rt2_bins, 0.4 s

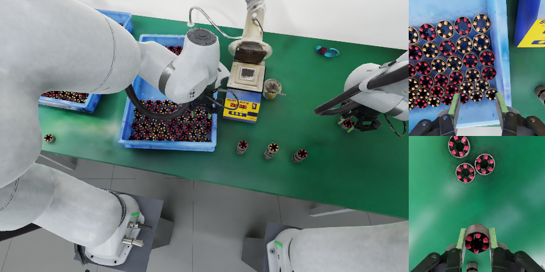R 453 -445 104, -5 1 -100, -67 -74 2, 35. L 388 84 125, -3 2 -100, 1 -100 -2, 55. Camera -2 -3 831, 40 8 -91, 19 -98 0

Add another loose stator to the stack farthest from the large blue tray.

0 102 157 136 127 128 167 254 136 174 128 128 128 128 100
